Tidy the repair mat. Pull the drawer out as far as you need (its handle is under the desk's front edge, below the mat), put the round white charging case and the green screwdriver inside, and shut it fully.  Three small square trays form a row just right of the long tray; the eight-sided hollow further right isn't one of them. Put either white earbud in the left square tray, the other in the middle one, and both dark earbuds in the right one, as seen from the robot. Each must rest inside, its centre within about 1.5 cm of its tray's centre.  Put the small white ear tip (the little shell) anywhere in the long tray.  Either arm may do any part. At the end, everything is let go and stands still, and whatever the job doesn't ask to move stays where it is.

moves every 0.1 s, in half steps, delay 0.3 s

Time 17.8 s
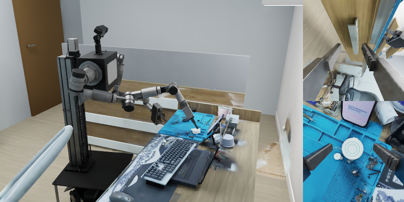C520 R571681645551586503505500400075e463629634 L526708713550520416511402483038e421677800 E500532

R502528500 L516500485
R500528500 L520498483
R498524500 L516498483
R500516500 L510498488
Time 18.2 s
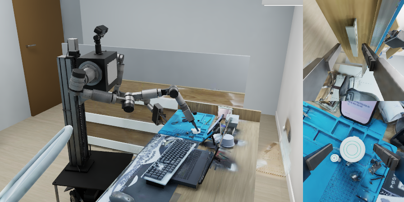C520 R572686645551586503506500400075e463630633 L528709711550521416511402482038e423678798 E500532

R500510500 L509498491
R500504500500500500460 L503500495500500500462
R500502500500500500460 L502500500500500500462
R500500500500500500460 L500500500500500500473
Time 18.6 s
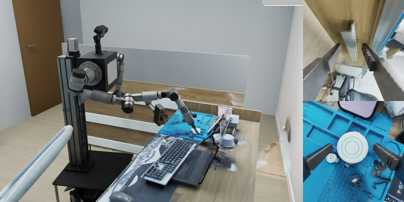C520 R572690645551586503506500400075e462631633 L531708708550520416511402482038e426678796 E500532

R500500500500500500460 L500500500500500500484
R500500500500500500460 L500498500500500500484
R500498500500500500460 L500498500500500500484
R498492500 L488500504
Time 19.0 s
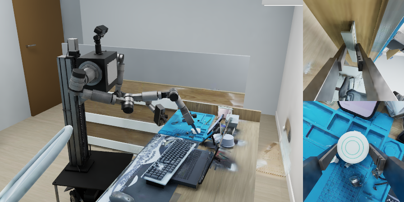C520 R572690645551586503506500400052e462631633 L531709708550521416511402482016e426678796 E500532

R500486500 L477500508
R500488500 L479500507
R498490500 L479500507
R500486500 L475500510
